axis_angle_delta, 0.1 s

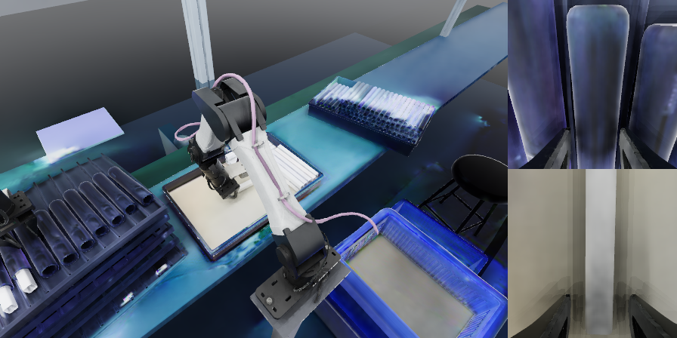R 380 -318 17, -3 -33 -94, -100 10 0, 40. L 427 185 213, -8 0 -100, 15 -99 -1, 33. Camera -115 1 755, 52 -44 -73, -64 -77 1

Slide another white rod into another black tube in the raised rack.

right position: 0.3 -0.1 -0.7; rotation: -0.13 -0.02 -0.99 0.5; gripper: 4.0
left position: 0.0 -0.1 -2.2; rotation: 0.17 0.99 0.00 2.6; gripper: 3.2
